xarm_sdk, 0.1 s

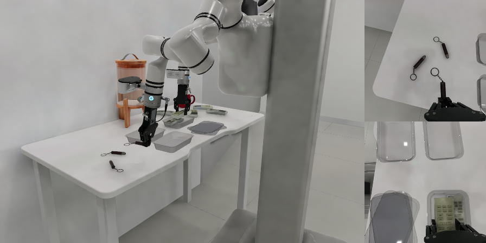R 366 -116 73, 0 9 -100, 100 0 0, 43. L 207 332 83, 17 2 -98, 16 -99 1, 11. Camera -394 1014 425, 53 -80 -28, -83 -56 0
right.set_servo_cartesian([365.7, -115.9, 73.3, 179.9, -5.2, 90.0])
right.set_gripper_position(593)
left.set_servo_cartesian([207.2, 332.2, 83.2, 179.5, -10.1, 9.2])
left.set_gripper_position(153)

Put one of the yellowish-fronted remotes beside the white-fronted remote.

right.set_servo_cartesian([366.7, -116.4, 66.4, 179.8, -5.1, 90.0])
right.set_gripper_position(418)
left.set_servo_cartesian([206.9, 332.2, 83.0, 179.5, -10.0, 9.2])
left.set_gripper_position(0)
